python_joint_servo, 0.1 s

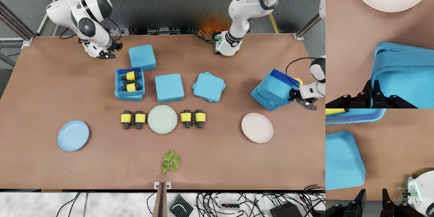R joints 30 -25 9 -157 22 108 24, 149 -302 206, -47 -4 -88, 7 -100 1, 30. L joints 5 17 19 -120 7 132 58, 488 796 146, -15 13 -98, -62 -78 0, 6. Camera 823 19 936, -33 -1 -94, 0 100 -1
right.servo_j([0.530, -0.437, 0.162, -2.738, 0.377, 1.879, 0.426])
right.gripper.move(0.030)
left.servo_j([0.092, 0.289, 0.338, -2.100, 0.121, 2.296, 1.016])
left.gripper.move(0.006)

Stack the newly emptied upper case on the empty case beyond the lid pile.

left.servo_j([0.120, 0.335, 0.340, -2.080, 0.112, 2.320, 1.061])
left.gripper.move(0.000)
